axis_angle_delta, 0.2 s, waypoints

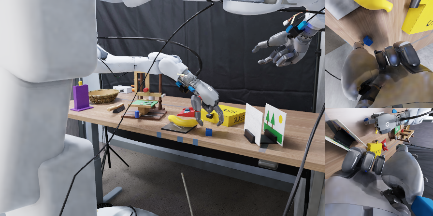R 407 -466 312, -8 91 -41, -69 25 68, 51, tips -50 -136 238, -49 -196 237, -20 -146 137, 1 -147 132, 19 -153 122. L 353 -314 52, 2 -5 -100, 36 -93 5, 51, tips -39 141 235, -39 203 236, -8 146 136, 12 148 131, 31 154 121. Camera -554 -615 336, 85 48 -23, 50 -87 1

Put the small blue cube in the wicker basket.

right position: 0.0 0.0 0.0; rotation: -0.05 0.84 0.54 0.1; gripper: 5.0; index: 0.0 0.0 0.0
left position: 0.1 0.4 -1.8; rotation: 0.51 -0.08 0.86 0.7; gripper: 5.0; thumb: 0.0 0.0 0.0; index: 0.0 0.0 0.0
